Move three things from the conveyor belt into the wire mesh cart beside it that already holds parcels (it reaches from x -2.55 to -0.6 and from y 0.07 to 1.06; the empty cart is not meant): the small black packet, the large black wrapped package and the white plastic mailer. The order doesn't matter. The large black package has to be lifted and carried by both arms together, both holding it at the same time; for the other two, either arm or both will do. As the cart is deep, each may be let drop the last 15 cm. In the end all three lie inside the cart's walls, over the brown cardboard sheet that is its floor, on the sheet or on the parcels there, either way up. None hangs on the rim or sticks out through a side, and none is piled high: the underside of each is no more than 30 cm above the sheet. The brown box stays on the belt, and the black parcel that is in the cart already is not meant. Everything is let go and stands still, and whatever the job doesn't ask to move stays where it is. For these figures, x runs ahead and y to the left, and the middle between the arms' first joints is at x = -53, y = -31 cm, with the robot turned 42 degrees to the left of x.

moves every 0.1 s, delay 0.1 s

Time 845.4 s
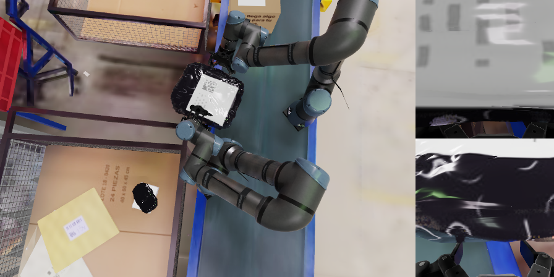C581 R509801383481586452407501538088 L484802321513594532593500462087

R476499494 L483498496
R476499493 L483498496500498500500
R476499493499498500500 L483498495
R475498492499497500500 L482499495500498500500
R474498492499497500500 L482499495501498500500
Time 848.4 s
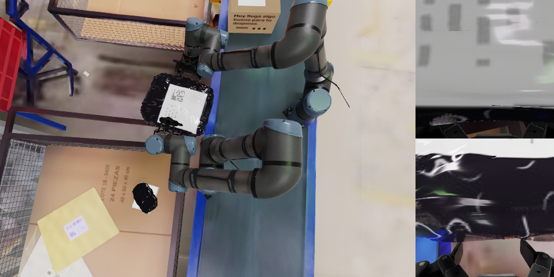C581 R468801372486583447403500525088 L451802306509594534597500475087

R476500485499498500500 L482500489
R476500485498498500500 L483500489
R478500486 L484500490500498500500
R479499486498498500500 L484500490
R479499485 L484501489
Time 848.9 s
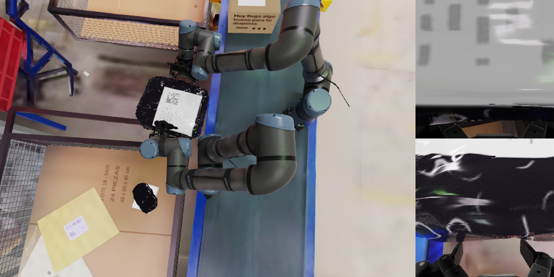C581 R462802369487583446403501524088 L446802303508594534597500477087

R479499484499498501500 L484501488500498500500
R478499483 L484501487
R478500483499498501500 L484501487
R477500482 L483501487501498500500
R477500482498498501500 L483501487
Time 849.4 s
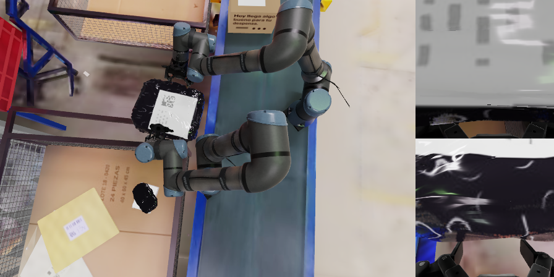C581 R455802365488583445402501522088 L441803299508594534598500479087

R480499483 L485501488
R480499483498498500500 L485501487
R481499482 L486501487501498500500
R480499481499497500500 L486502486
R480500480 L486502485
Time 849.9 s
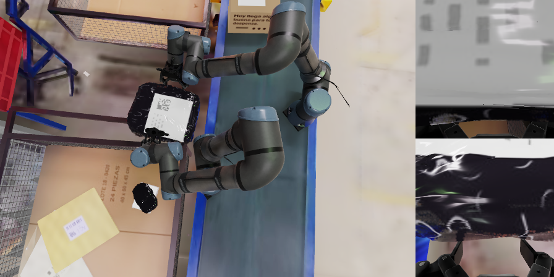C581 R450802361489582444402501520088 L436803295507594535598500480087

R480500480 L485502484501498500500
R480500479499498501500 L485502484
R480500479 L485502484
R482500481499498501500 L487501485501498500500
R482499480 L488501485
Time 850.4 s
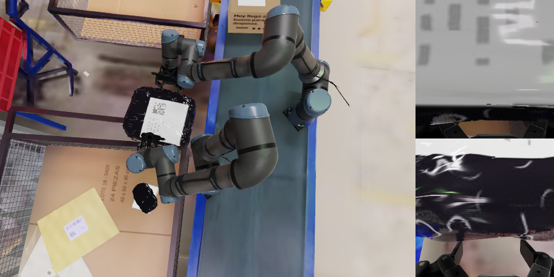C581 R444803356490582443402501518088 L432804290507593535598500482087

R482499480499498500500 L488502484
R483499479499498500500 L488502484501498500500
R483499478 L488502483
R483499477499498500500 L488502482
R483500477499497500500 L488502482501498500500
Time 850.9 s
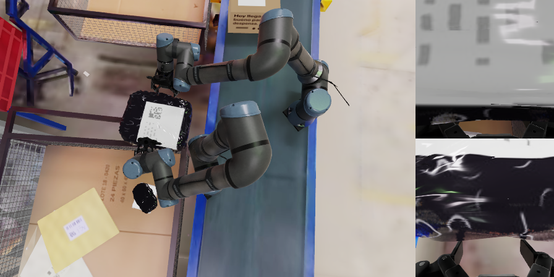C581 R439803351491581443401500517088 L428805285506593536599500484087

R482500476499497501500 L488503482
R484500478 L489503483
R484500478 L490503483501498500500
R485499477498498500500 L490503483
R485499476 L490503482502498500500
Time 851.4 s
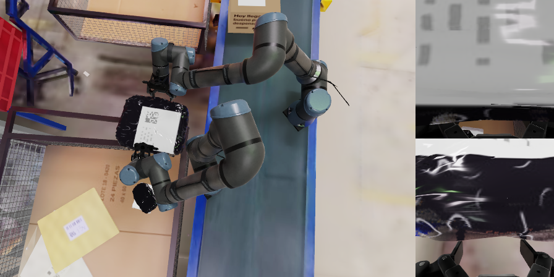C581 R434803346492581442401500515088 L424805280505593537599500486087

R485499476498498500500 L490503481
R485500475 L490503481
R485500475499498501500 L490503481502498500500
R485500476 L490503481
R486500477 L491503483
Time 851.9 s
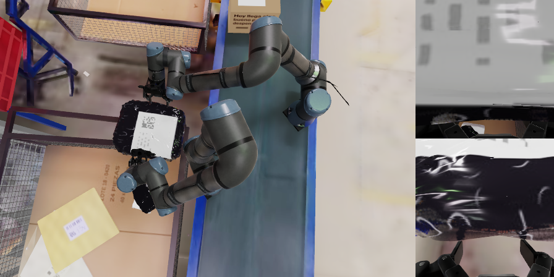C581 R430803340493581441401500513088 L421806273504592538599501487087

R486500477499498501500 L491503483
R486500477 L491504482501498500500
R486500476499497501500 L492504481
R486500475 L492505480502498500500
R486500474 L492505480
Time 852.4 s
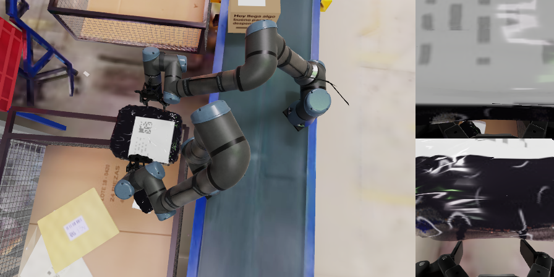C581 R426804334493580441401500511088 L419808268504592539599501489087

R487501474 L491505480
R487501474499498500500 L491505480502498500500
R488501476 L492504482
R488501476 L492504482
R488501476499498501500 L492505482502498501500
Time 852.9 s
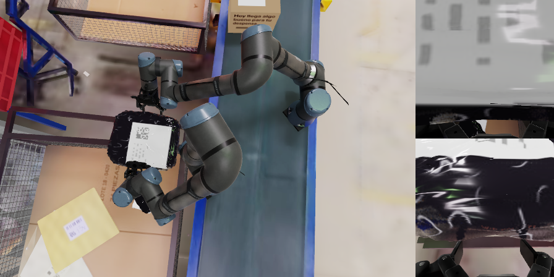C581 R422804328494580440400499510088 L416809262503592540600501491087

R488501475 L492505481
R488501474499498501500 L492506481
R488501474 L492506480502498501500
R488502473499498501500 L492506480
R488502473 L493506480
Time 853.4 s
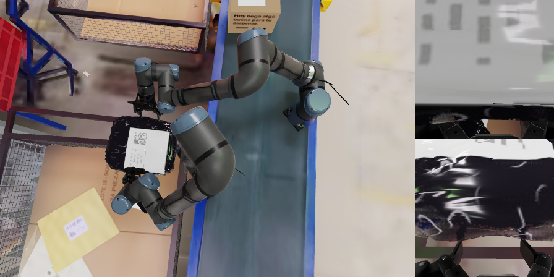C581 R419805322494580440400499508088 L414811255501591541600502493087

R489501475499498501500 L493505482
R490502475 L494506482502499500500
R490502475499498501500 L494506481502499500500
R490502474499497501500 L494507481502498501500
R489502473498497502500 L494507480502498501500
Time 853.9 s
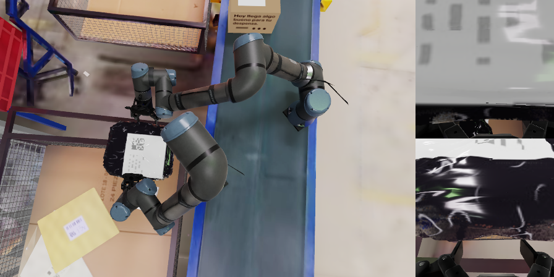C581 R416806316495580440400498507088 L411812249500590543600502494087

R489502473498497502500 L493508480502498501500
R490503473498498502500 L493508480502498501500
R489503472 L493508480502498501500
R491502475 L494507482
R491503475499498501500 L494507482502499501500
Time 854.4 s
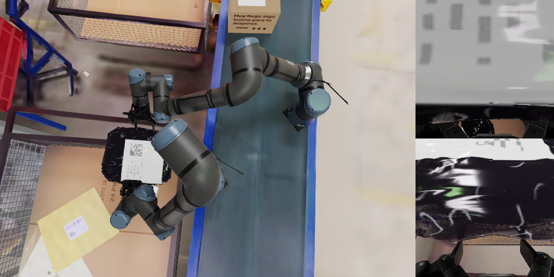C581 R413808309495579439400497505088 L409815243498590544600504496087

R491503474 L495508482502499501500
R491504474499497502500 L494509481503499501500
R491504473499497502500 L495509481503498501500
R491505473499497502500 L494510480503498502500
R490505472498498502500 L494510480502498502500
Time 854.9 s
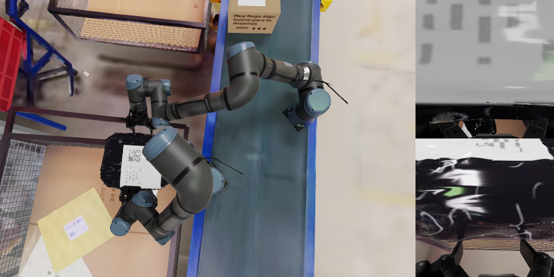C581 R410809303495578438400495503088 L408817237497589546600505498087

R490505472498498502500 L494510480502498502500
R491504474 L495509482
R492504475499498502500 L495509482502498502500
R492505475499497502500 L495510483502498502500
R492506474498497502500 L495511482502498502500
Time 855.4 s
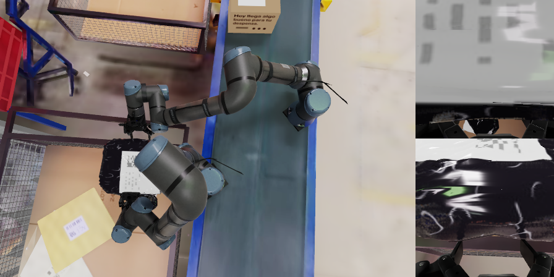C581 R407811296494578437400494501088 L406820231494588547600507500087

R492507474498497502500 L495512482502498502500
R492507473498497503500 L495512481502498502500
R492507473498497503500 L495512481502498502500
R491507473498497503500 L495512481502498502500
R492507475498498502500 L495511483502499502500
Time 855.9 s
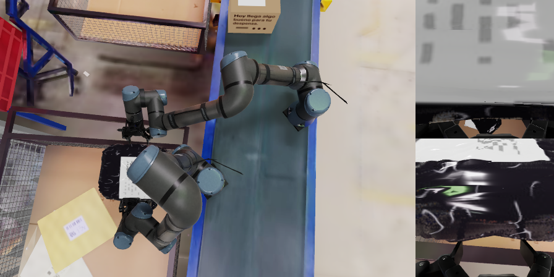C581 R405813290494577436400491499088 L404824225491587548600509502087

R492507475498497502500 L496512484502498503500
R493508475498497503500 L496513484502498503500
R493509475498497503500 L496514484502498503500
R493510474498497503500 L496515483502498503500
R493510474498497503500 L496515483502498503500
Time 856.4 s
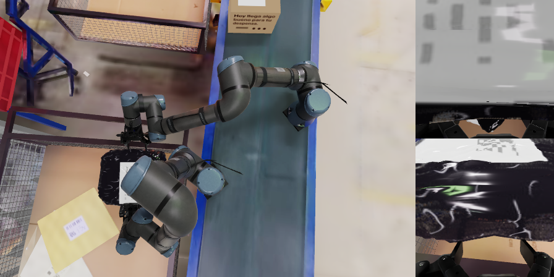C581 R402816284494576435401489496088 L403827219488586549599512504087

R493510474498497503500 L496516483503498503500
R493510474498497503500 L496516483503498503500
R494509476498497503500 L496514485502498503500
R494510477498497503500 L496515485502498503500
R494510477498497504500 L497515486502498503500
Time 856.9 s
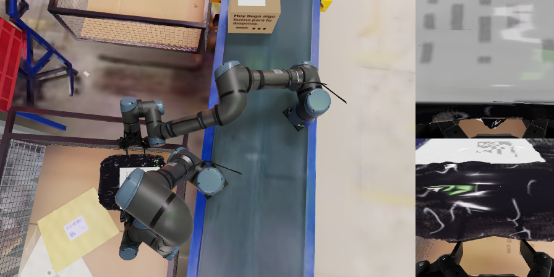C581 R400819278493574434401486494088 L402832214484585551599515506087

R494511476498497504500 L497516485502498503500
R495512476498496504500 L497517485502498503500
R495512476498496504500 L497518485502498504500
R495512476498496504500 L497518485502498504500
R495512476498496503500 L496518485502498504500
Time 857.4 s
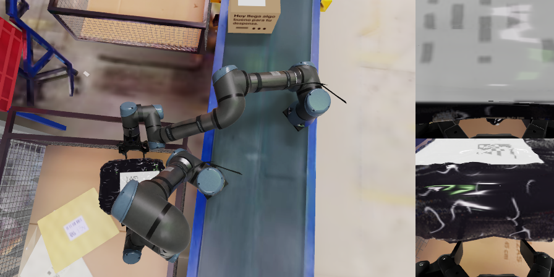C581 R398823273493573432402482491088 L401837209480583552598518509087

R495511477498497503500 L497516487502498503500
R496511478498497503500 L497517487502498503500
R496512478498497503500 L497517488503498503500
R497513478498497503500 L497519488503499503500
R497514478498497503500 L497519488503499503500
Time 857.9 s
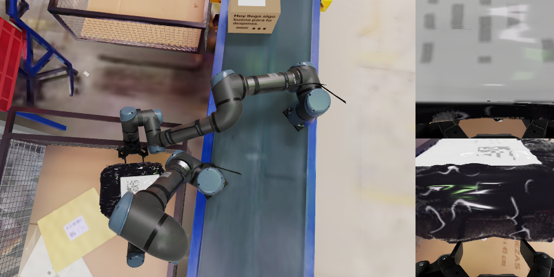C581 R396827268492572431403479489088 L400842204476581553597522511087

R497514478498497503500 L497520488503499503500
R497514478498497504500 L497520488502499504500
R497514478498497504500 L497520488502498504500
R497513480499497503500 L497518489502499503500
R498513481499498503500 L497519490502499503500
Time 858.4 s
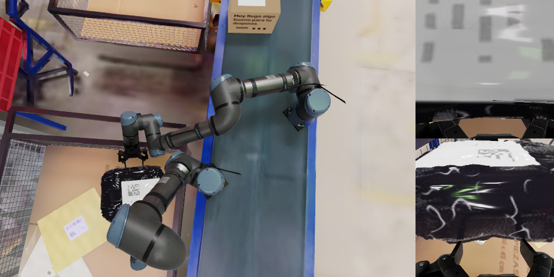C581 R395832263491571430404476487088 L399848200472579554596525513087

R499513481499498503500 L497519491503499503500
R499514481499498503500 L497520491503499503500
R499515481500498503500 L497521491503500503500
R499515481500499503500 L496522491503500503500
R499516481 L496522491503500503500
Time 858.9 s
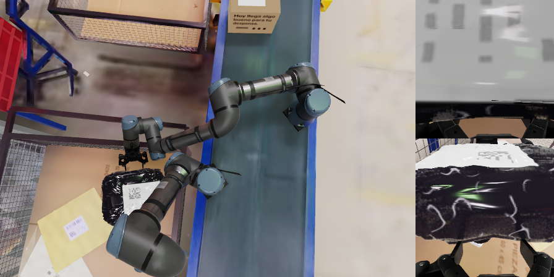C581 R394836259491570429405473486088 L398853196469577555595528514087

R500516482500499503500 L496522492503500503500
R500514483 L497520493503500502500
R500513484 L497519494503500502500
R501512485 L497518495503500502500
R501511486500499502500 L497517496503501502500
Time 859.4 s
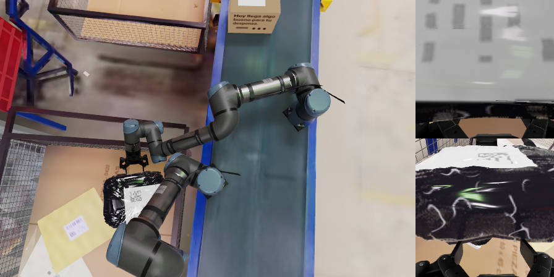C581 R393840255489570429406471485088 L397859193467575557594530515087

R502510487 L497515497503501501500
R502510488501500502500 L498514498
R502509489 L498513499
R502508490 L498512499502501501500
R502508491 L499511500
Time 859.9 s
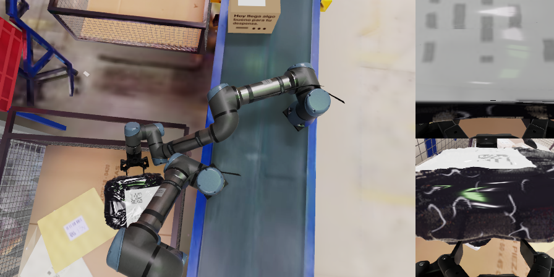C581 R393843253488570430406469485088 L396864191467574559594531515087

R502507491 L499510500
R502507491501500500500 L499509501502501501500
R502506491 L499508501
R502505492 L499507501
R502505492 L499506501
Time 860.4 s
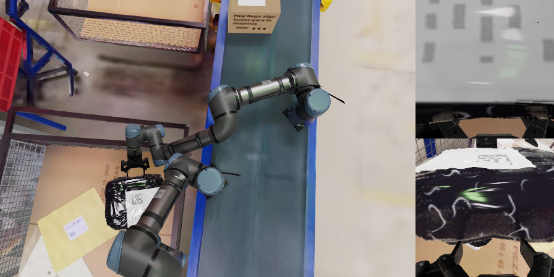C581 R393845252487571431406469485088 L395866190466573560594532514087

R502504492 L499506501502500500500
R502504492500500501500 L499505502
R502503493 L499505502
R502503493 L499504502
R502503493 L500504502502500500500
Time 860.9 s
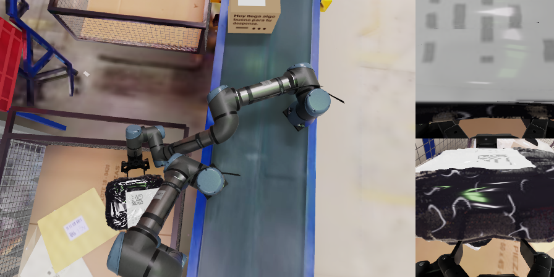C581 R393846252487571431406469486088 L395868190466572560594532514087

R502503493 L499504502
R502503493 L500504502
R502503493 L499505502
R502503493501500500500 L499504502502501501500
R502503493 L499504502
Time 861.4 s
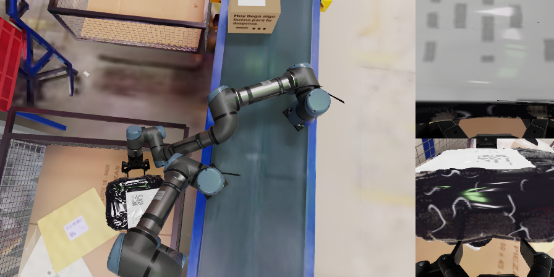C581 R393847251486571431406468486088 L395869190466572561594532515087

R502503493 L499504502
R502503493 L500504502
R502502494 L500503502
R502502494 L500502503
R502501494 L500501503
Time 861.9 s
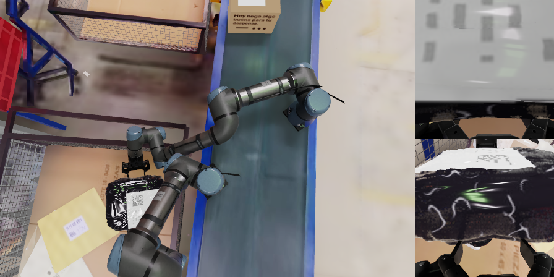C581 R393848251486572432406469486088 L394870189466571561593533514087

R501500495 L500501503
R501500495 L500501503
R502500495 L500501503
R502500495 L501501503
R502500495 L501500503
R502500497 L501501501
R502499499 L501502500
R501498500 L501502498
R501496501 L500503497
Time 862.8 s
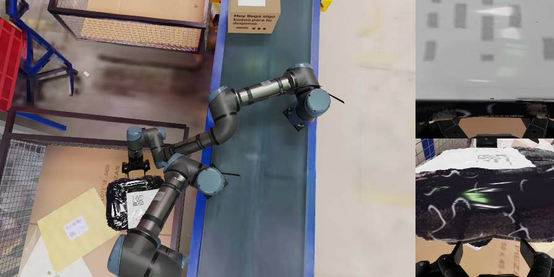C581 R394848251487572432406469486088 L395870189466571562593533514087

R500493505 L500504493
R499492510 L500505489
R500477519 L499492476
R501462526 L498478464
R502445536 L495455465
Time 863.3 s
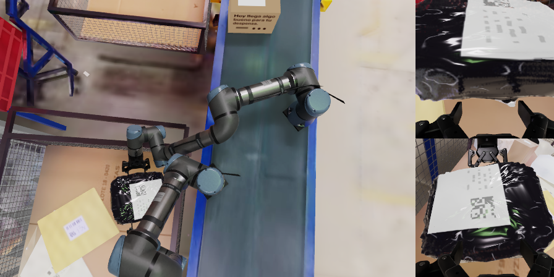C581 R394845254487572432406469485088 L394870185466570562594532514087

R503432542 L492435469
R505424546 L489421477
R504440536 L491436486
R504438538 L490432490
R504435539 L489428492
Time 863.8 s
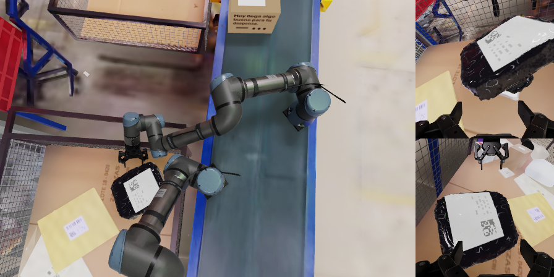C581 R395826266487572432406469485088 L392852177466571562594532514087

R505428544 L488420492
R505422547 L487413492
R504439537 L490432494
R504437538 L489430494
R503455527 L492450496
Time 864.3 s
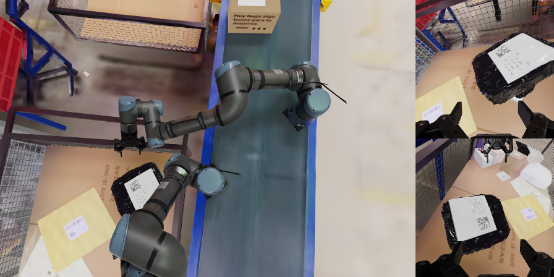C581 R396808277487572432406469485088 L389831175466571562594532514087

R502468519 L494465497
R501481511 L496479498
R501490505 L498489499
R501495502 L499495499
R500497500
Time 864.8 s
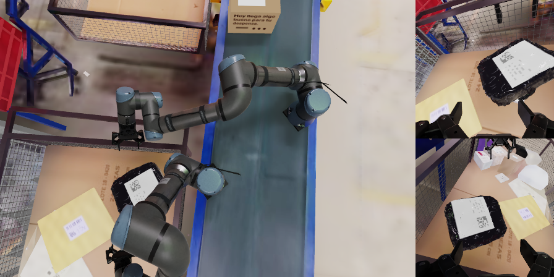C581 R397799283487572432406469485088 L387820174466571562594532514087

L500502500
L501504500
L501504500
L501504500
L501504501
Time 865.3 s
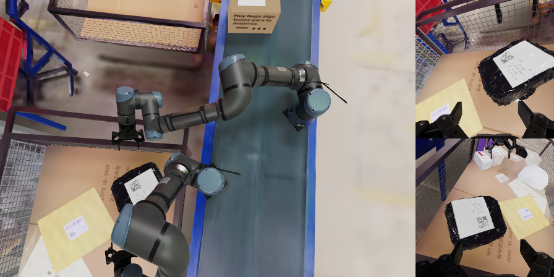C581 R397798283487572432406469485088 L387819174466571562594532514087

L501503501
hold
hold
hold
hold
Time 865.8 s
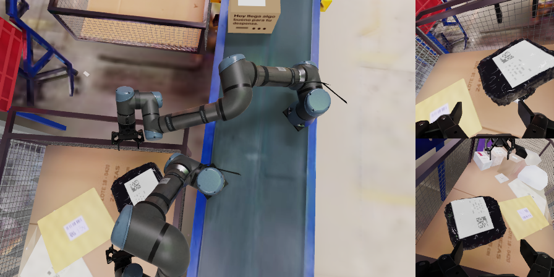C581 R396798283487572432406469485088 L387821174466571562594532514087

hold
hold
hold
hold
hold
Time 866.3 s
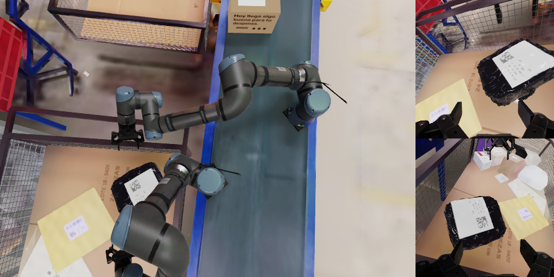C581 R396798283486572432406468485088 L387821174466571562594532514087

hold
hold
hold
hold
hold
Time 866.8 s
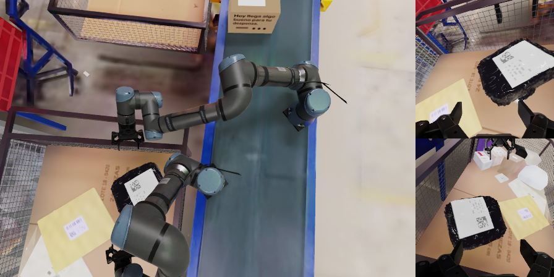C581 R396798283487572432406469485088 L387820174466571562594532514087

done
